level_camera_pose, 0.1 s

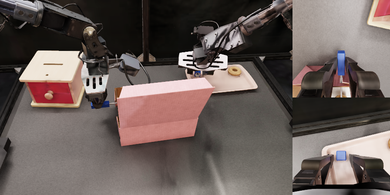R 180 511 669, 7 82 57, 99 0 -12, 32. L -132 460 467, 2 100 0, -17 0 99, 14. Camera 530, 0 69 73, 100 0 0
R545628417507582557599500488032 L467615367502600500483500599014

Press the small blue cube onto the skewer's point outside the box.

R545627417507582557599500488031 L468615367502600500483500598000
